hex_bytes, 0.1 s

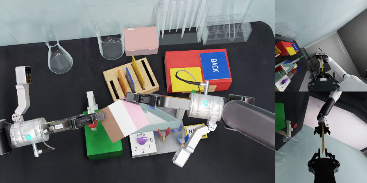R -13 761 338, -99 -5 13, -2 -89 -46, 21. L -88 784 299, 97 -12 19, -2 -89 -46, 4. Camera 1084, 0 91 42, 100 0 0

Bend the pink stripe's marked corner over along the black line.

8007FA802800800800AED800800800800800800FFF
